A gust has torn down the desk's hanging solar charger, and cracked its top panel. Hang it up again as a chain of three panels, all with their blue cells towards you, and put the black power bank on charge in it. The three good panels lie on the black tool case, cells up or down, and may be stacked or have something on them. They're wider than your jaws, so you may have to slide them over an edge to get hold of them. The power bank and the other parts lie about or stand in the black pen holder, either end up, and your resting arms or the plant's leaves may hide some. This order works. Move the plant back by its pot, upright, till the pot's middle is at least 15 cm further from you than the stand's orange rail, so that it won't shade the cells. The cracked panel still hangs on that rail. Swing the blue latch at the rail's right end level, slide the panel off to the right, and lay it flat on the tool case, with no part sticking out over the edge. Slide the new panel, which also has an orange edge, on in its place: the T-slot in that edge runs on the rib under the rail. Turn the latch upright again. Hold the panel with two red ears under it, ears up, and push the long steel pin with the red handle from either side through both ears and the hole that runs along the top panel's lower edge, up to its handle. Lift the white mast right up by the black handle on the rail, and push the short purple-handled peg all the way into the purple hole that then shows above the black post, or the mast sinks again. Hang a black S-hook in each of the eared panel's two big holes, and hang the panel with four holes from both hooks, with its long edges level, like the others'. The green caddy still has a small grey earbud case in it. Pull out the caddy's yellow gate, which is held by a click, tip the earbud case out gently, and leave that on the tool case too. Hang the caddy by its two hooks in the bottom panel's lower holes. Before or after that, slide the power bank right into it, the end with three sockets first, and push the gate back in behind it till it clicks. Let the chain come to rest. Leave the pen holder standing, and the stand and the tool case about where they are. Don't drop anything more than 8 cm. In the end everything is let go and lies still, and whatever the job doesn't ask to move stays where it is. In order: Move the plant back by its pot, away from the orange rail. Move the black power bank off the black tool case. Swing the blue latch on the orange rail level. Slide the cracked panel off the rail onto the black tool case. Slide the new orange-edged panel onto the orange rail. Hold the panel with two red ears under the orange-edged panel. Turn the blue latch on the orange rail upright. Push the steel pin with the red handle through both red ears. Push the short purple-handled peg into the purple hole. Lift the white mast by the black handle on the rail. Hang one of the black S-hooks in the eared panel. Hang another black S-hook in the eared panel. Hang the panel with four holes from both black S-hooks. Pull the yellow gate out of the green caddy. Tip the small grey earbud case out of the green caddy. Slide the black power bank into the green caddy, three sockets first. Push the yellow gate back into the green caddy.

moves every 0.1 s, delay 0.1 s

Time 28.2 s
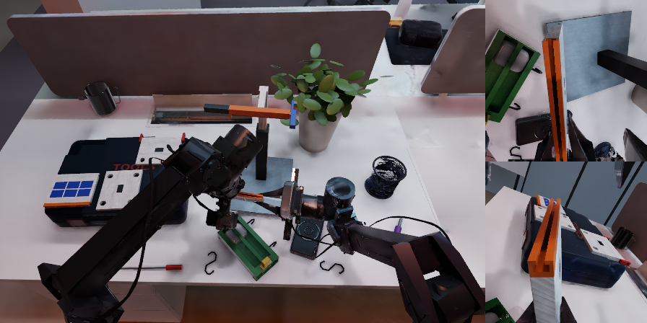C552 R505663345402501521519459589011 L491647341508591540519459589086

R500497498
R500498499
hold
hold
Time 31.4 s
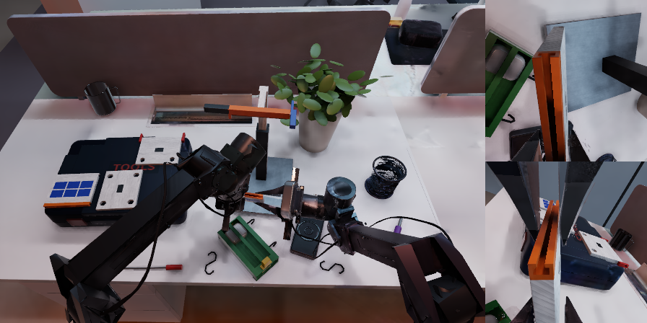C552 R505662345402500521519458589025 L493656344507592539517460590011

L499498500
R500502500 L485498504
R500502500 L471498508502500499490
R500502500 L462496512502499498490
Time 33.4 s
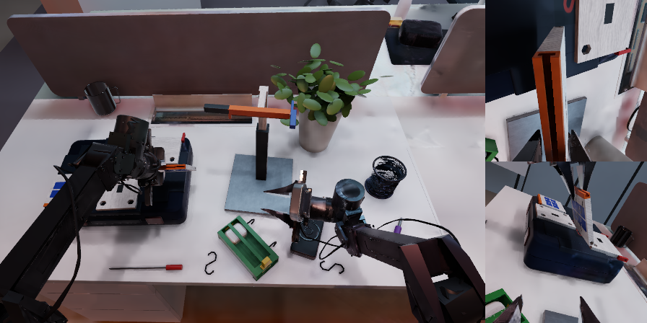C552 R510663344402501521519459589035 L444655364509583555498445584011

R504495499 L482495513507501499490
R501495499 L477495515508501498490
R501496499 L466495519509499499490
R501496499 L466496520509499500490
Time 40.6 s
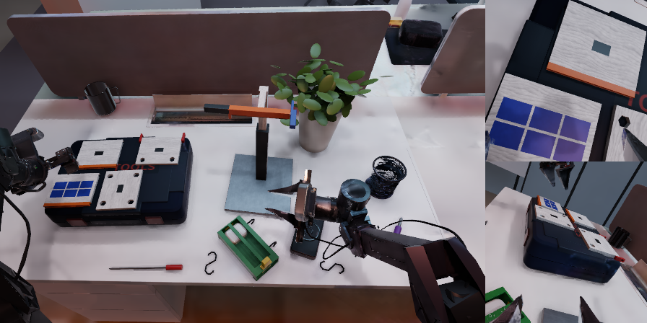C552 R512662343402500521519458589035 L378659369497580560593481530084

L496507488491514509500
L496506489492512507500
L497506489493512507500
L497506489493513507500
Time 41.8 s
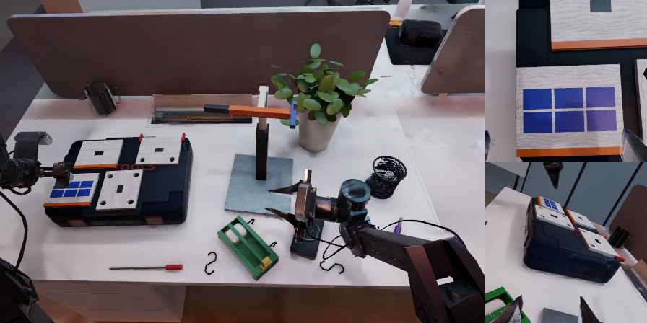C552 R512662343402500521519458589035 L376660364498586551600501502084

L500503498
L500503498
L500502499
hold
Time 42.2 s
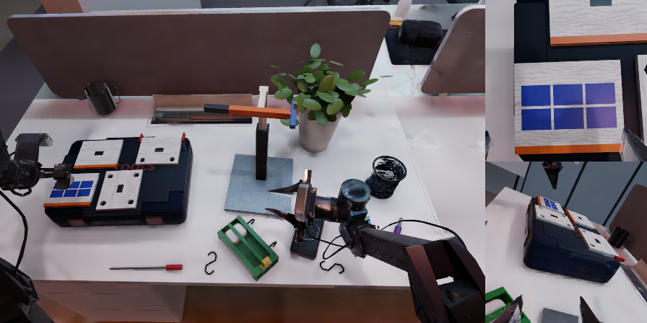C552 R512662343402500521519458589035 L376661364499587550600500502084

hold
hold
L500507513500500500476
L501514526501499500476
L502517533501499500487
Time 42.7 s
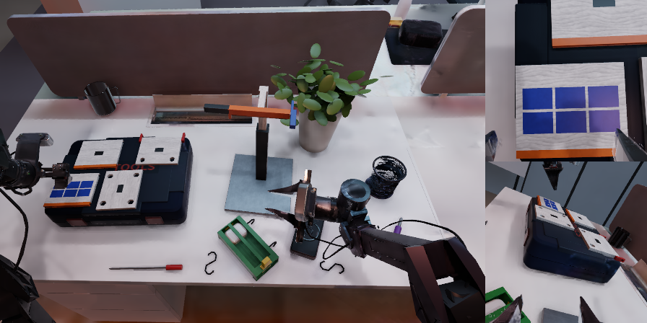C552 R512662343402500521519458589035 L375663366498587549600501502068

L502515535
L500514535503499501500
L500514533
L501517524498499500500
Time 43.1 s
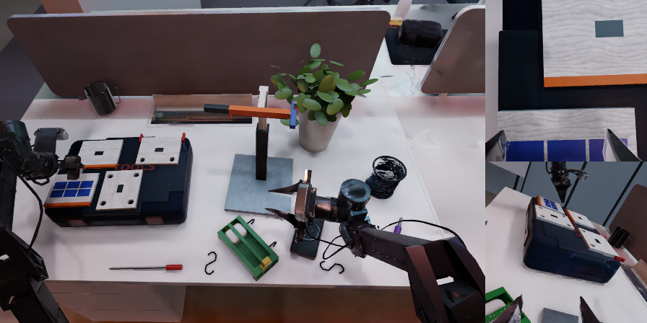C552 R512662343402500521519458589035 L377671378498587550600501502061

L501519516493499500500
L501518505491499499500
L502515498492500499500
L503507491493500499500
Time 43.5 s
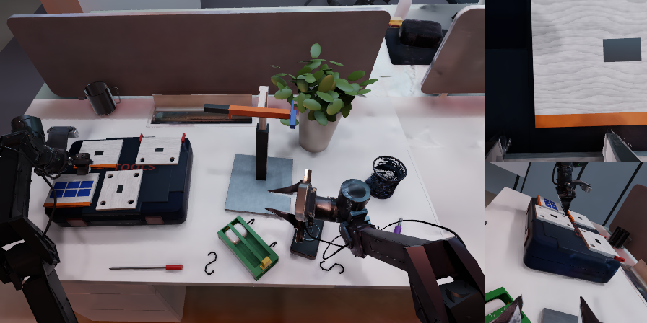C552 R512662343402500521519458589035 L377678384498590543600501502061

L503503486492500499500
L504501481490500499500
L505502477489500499500
L505504476489500499500
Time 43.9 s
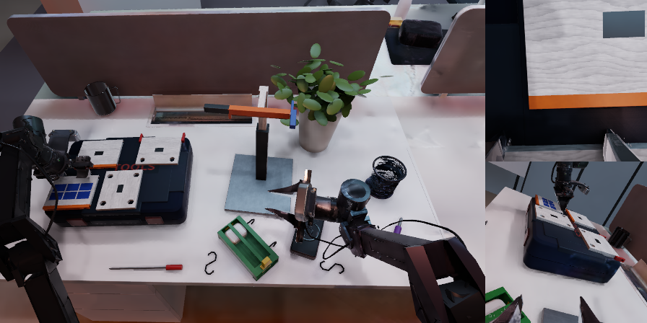C552 R512662343402500521519458589035 L377679380499594535600501502061

L505503475489500500500
L504501476491500500500
L504499478492500500500
L503497489495500500500
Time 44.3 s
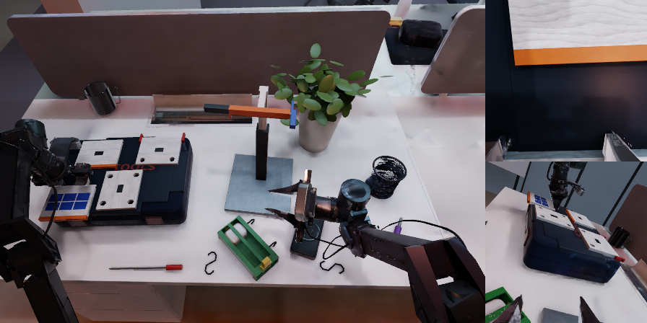C552 R512662343402500521519458589035 L379680372499597524600501502061

L501495499498500500500
L501486503508500500500
L501479501515501500500
L500474498521506502500
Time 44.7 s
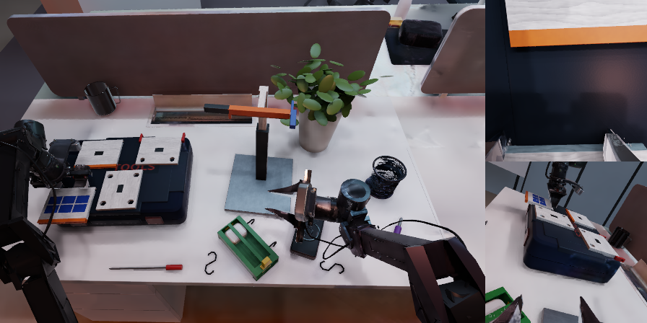C552 R512662343402500521519458589035 L379679370499597525600500502061

L499477495522510504500
L501485491520514506500
L502486489519515508500
L501485489519516510500
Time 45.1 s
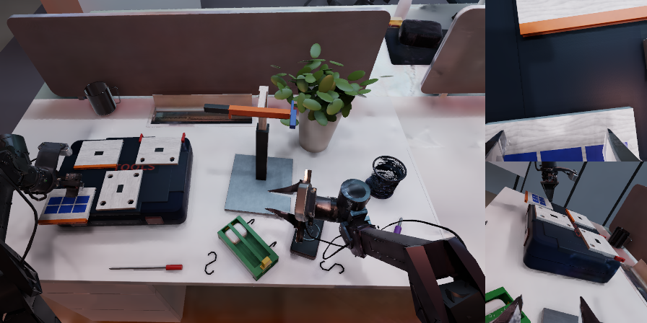C552 R512662343402500521519458589035 L379673365500589546600504491061

L501484489518516511500
L501486489517515512500
L502487489517514513500
L501488489517513514500
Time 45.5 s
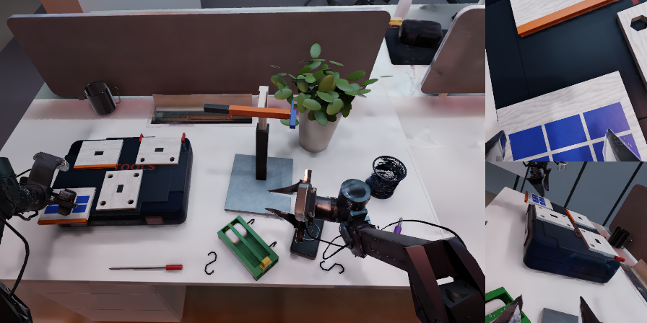C552 R512662343402500521519458589035 L379670358500578563595519476061

L501488488516513515500
L501489488516513516500
L502491488516513516500
L502492488515513516500
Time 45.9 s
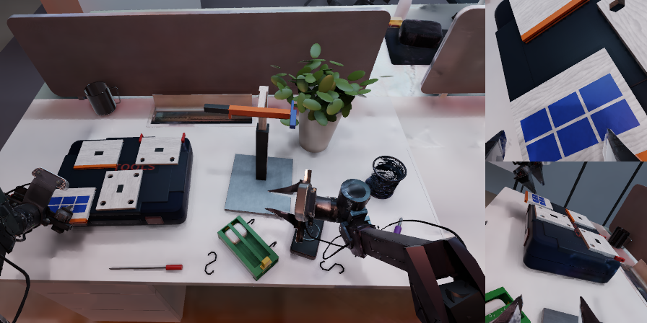C552 R512662343402500521519458589035 L380668351498565576586540468061

L502492488515512517500
L502494488515512518500
L502495487515512518500
L502495487514511519500
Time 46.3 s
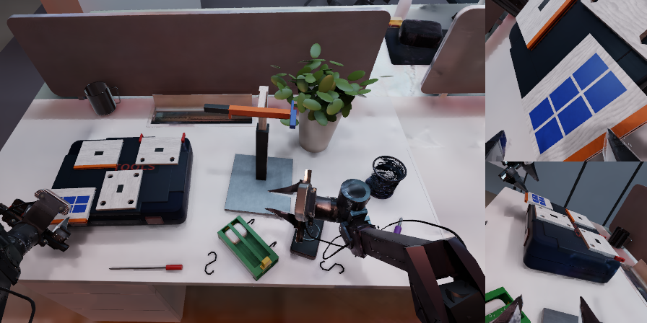C552 R512662343402500521519458589035 L380668344498551586572561466061

L503495487513511519500
L503494494509507513500
L502495495508506512500
L502496493508506513500
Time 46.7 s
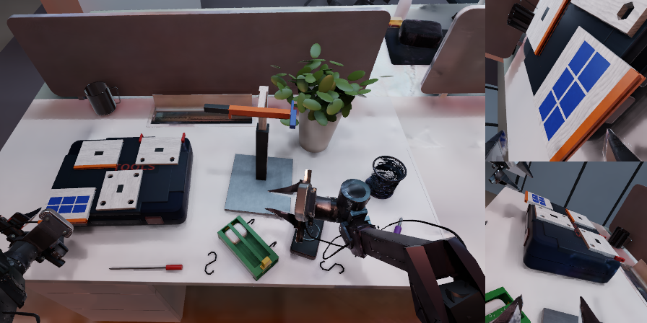C552 R512662343402500521519458589035 L380669339498539592556577469061

L503498492508506513500
L503496496506504509500
L502495497505503508500
L502496495505503509500
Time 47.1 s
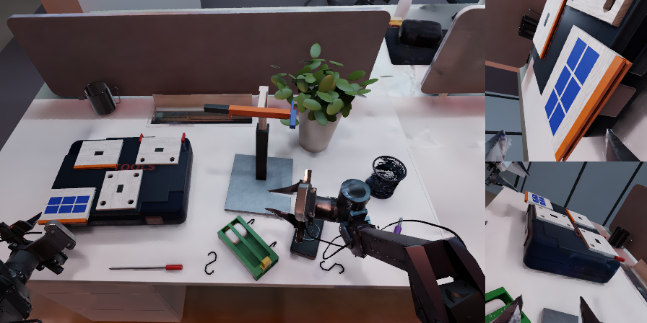C552 R512662343402500521519458589035 L381669336498533595545585472061

L502498494505504510500
L502498494506504510500
L502497495505504509500
L503497498503503505500
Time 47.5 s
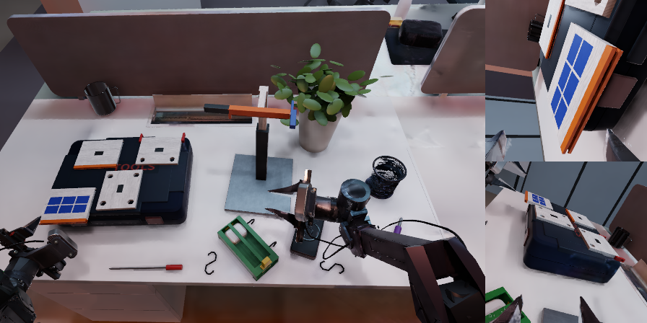C552 R512662343402500521519458589035 L381670334497527596535591475061

L503497501502502502500
L503498501
L502498501
L502498500
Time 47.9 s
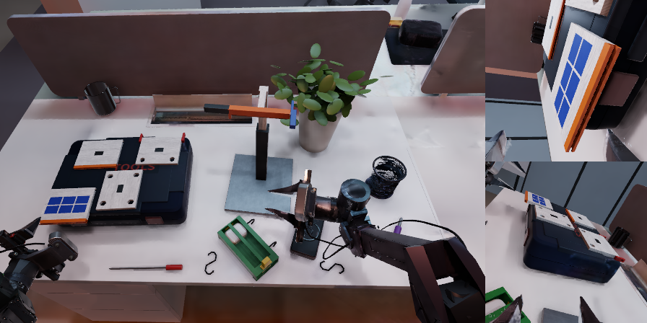C552 R512662343402500521519458589035 L381669333497526597532592476061

L502499500
hold
hold
hold
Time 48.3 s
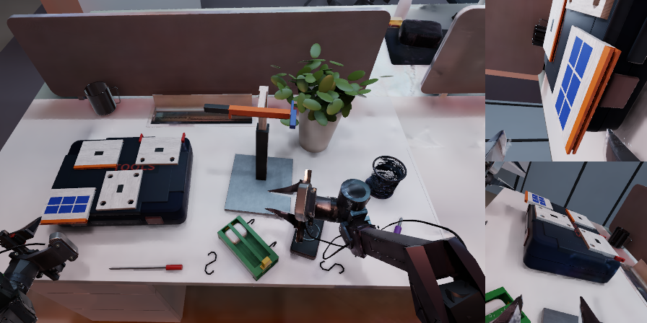C552 R512662343402500521519458589036 L381669333498525597531592477061

L500508505503502507464
L499517509505503515464
L498520512507503521478
L496515512509503523495
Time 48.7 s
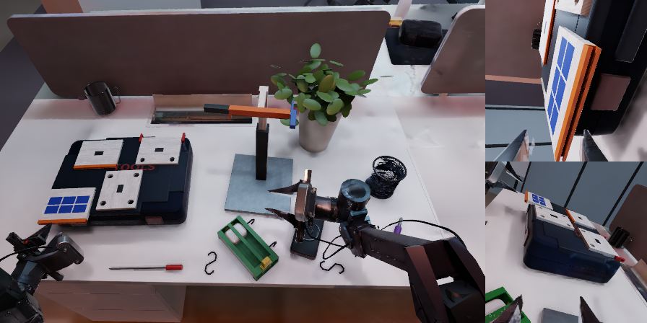C552 R512662343402500521519458589036 L382675335499522598523595479027

L495506508507501517500
L496498510506500511500
L497498513506499507500
L496500513505499505500
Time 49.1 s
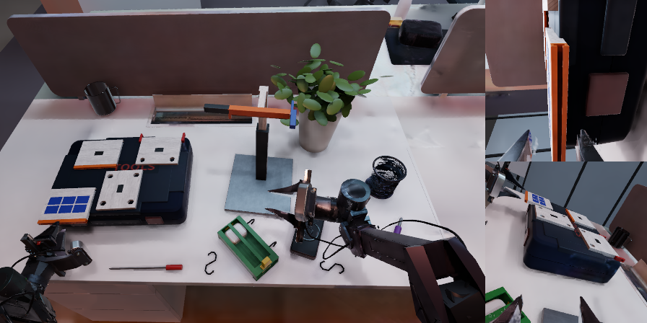C552 R512662343402500521519458589036 L381679339499513599506599487025

L496498511505498503500
L496498509504498502500
L497499508504498502500
L496500508504499502500
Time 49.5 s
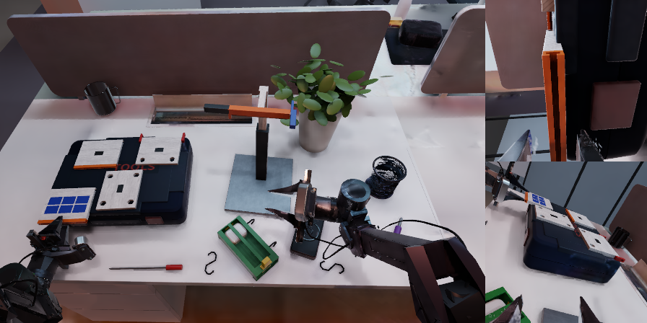C552 R512662343402500521519458589036 L381679343499508600502600492025

L496499508504499502500
L497499506503498502500
L498499503
L497499501
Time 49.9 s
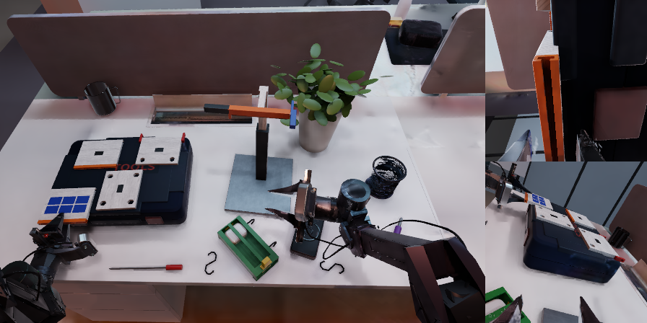C552 R512662343402500521519458589036 L381680346499504600500600496025

L497499500
L497500500
L498500500
hold
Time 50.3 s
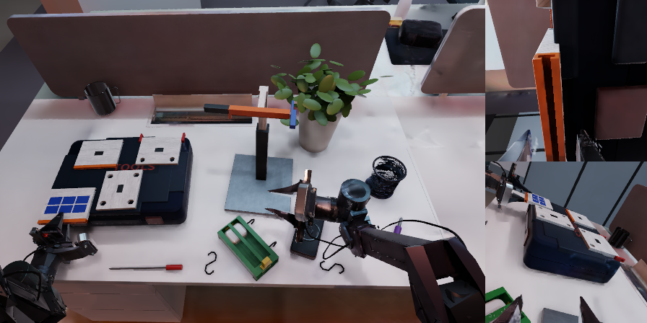C552 R512662343402500521519458589036 L381679346498503600500600497025

L499500501500500500476
L500500501500500500476
L500501500500500500489
L500502500499500500490
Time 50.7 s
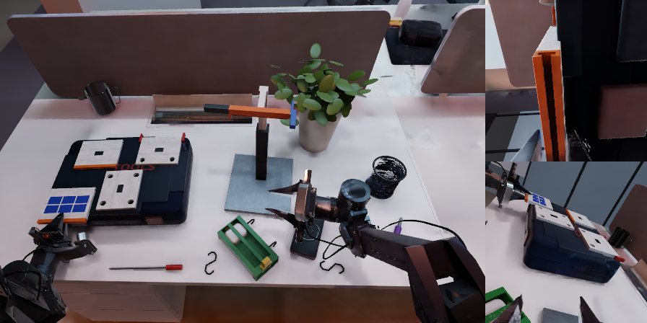C552 R512662343402500521519458589036 L380679346497503600500600497011

L501502500499500500490
L500502500
hold
L501502500
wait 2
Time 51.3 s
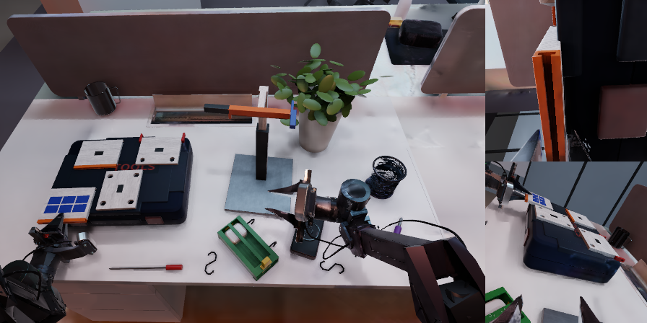C552 R512662343402500521519458589036 L380679346497503600500600497011

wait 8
R498497499501502500500 L503488494499500497490
R495493497503505501500 L505474488499500496490
R494493498504505501500 L504473489501500496490
R493490498506505502500 L507474495502499491490
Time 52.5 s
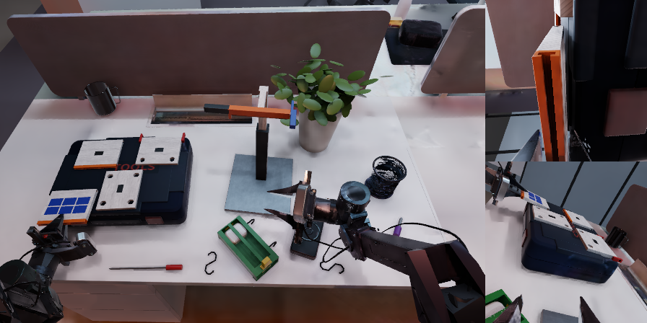C552 R511661342403499524522457588036 L382676343498507600503600493011

R493489498506507502500 L513477499501499484490
R491486497507508503500 L517475502501498481490
R491486497507508503500 L517476502501498479490
R491486497507508504500 L516475501500497479490
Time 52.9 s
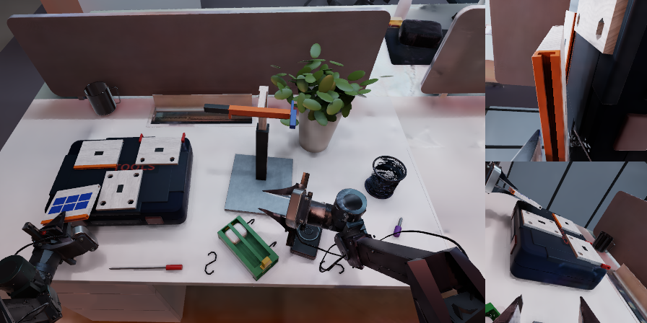C552 R508657341405496531529452583036 L388670342498512599523597489011

R492486497507508504500 L515475501500497479490
R492485497507508504500 L516474502500497479490
R492485498507508505500 L516473503500497479490
R491485497507508506500 L517472503500496479490
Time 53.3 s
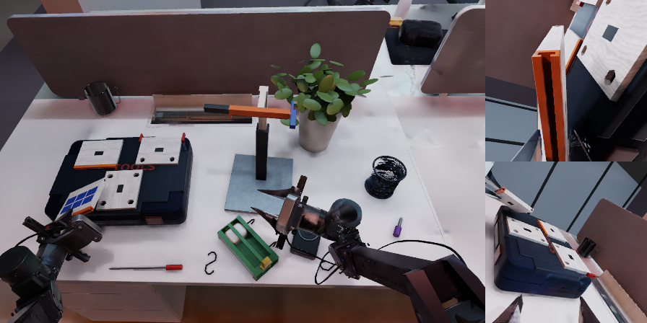C552 R504653339408489538538447576036 L396665342500519598548586483011

R492485497507508506500 L516472503500496479490
R492484497506508506500 L517471503499496479490
R493484497506508506500 L517470503499496479490
R492484496506507507500 L518469503499495479490
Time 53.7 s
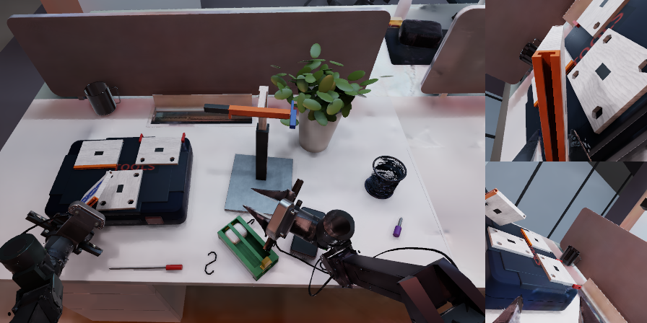C552 R500648337413480545548445568036 L404659342502527596569569479011

R492484496505507507500 L519470504498494479490
R493485497505507508500 L520469504498494480490
R493487497504507508500 L520469503498494480490
R493487497503507508500 L520470503497493480490
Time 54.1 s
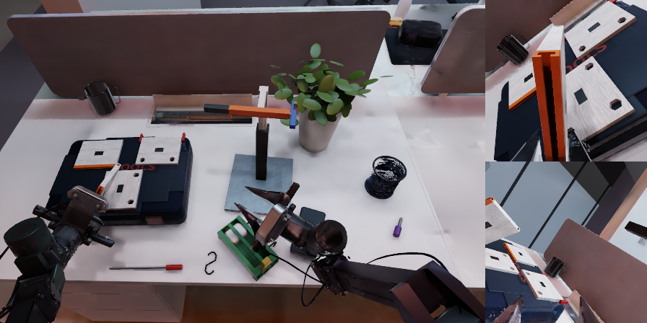C552 R496642335418470549557445561036 L413653342505537593584548476011

R492487496503507508500 L520470504497493479490
R493488497503507509500 L520470504497492479490
R493487497503507509500 L521471505498492480490
R493485497502507509500 L522472505497492480490
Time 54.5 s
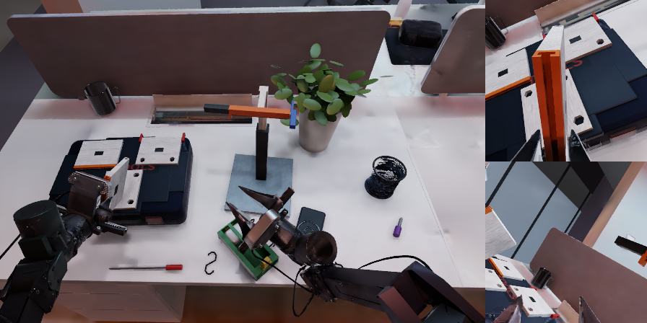C552 R492638333425461553566448555036 L422647341508547588595524478011

R493485497502506509500 L522472506497491479490
R497491499501504506500 L523471506497491479490
R500497502501503503500 L523472506496490480490
R501499502 L525472506495489481490
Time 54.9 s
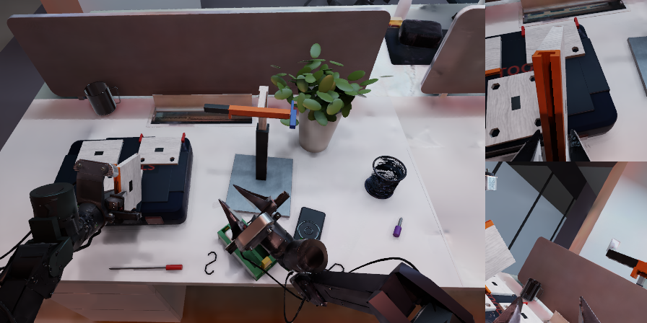C552 R490634332431454556573453550036 L431642341513556582599500485011

L526472506495488481490
L527472506495487481490
L528472507495485482490
L530472507495484483490
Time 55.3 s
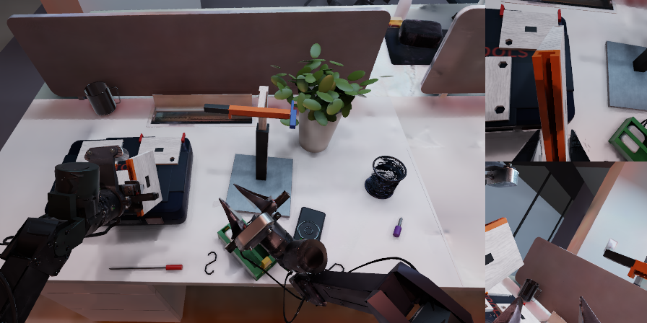C552 R490634332432453557573453549036 L443637341515565575598480498011

L531472507494483483490
L531472507495482484490
L531473507496480485490
L519479506499485489490
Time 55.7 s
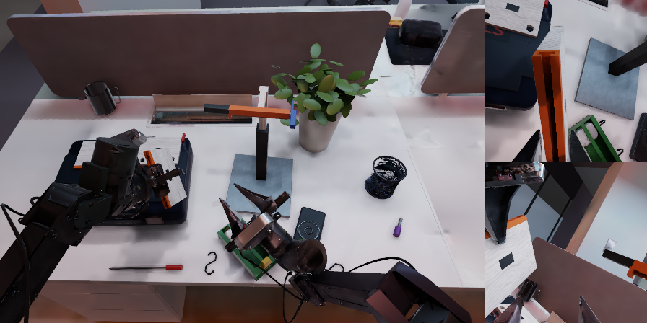C552 R490634332433453557574453549036 L456631341513573567593467518011

L517480506500485490490
L519477507501484490490
L522477508502485490490
L511483507502489492490
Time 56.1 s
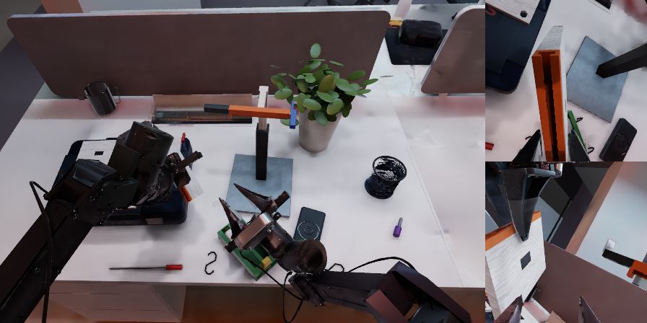C552 R490634332433453557574453549036 L465627340509577564586462533011

L508484507503490493490
L509483507504490494490
L512483507505490494490
L508485507504491494490
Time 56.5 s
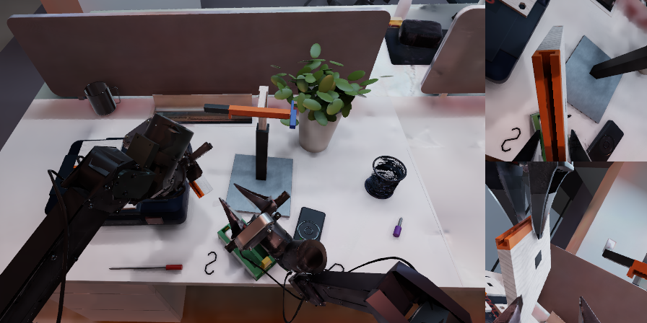C552 R490634332433453557574453549036 L469624340506578562582460542011

L506485508504492494490
L506485508505492495490
L507486507505493495490
L506486507505493495490
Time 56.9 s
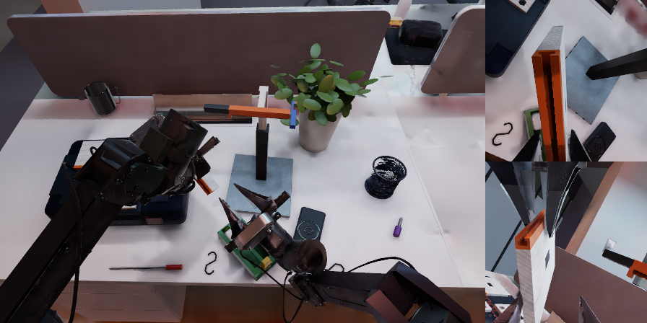C552 R490634332433453557574453549036 L472623340504579562578459547011

L504487508505493495490
L502488507505494496490
L500489507505496496490
L500489507505496496490
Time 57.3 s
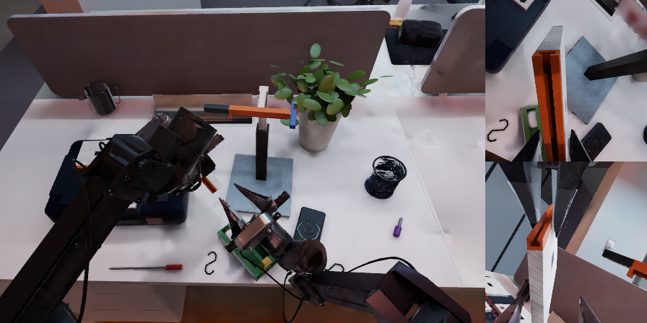C552 R490634332433453557574453549036 L474622340502579561576459550011

L500489508506497496490
L500489508506497496490
L500490507505497497490
L499493504503498498490
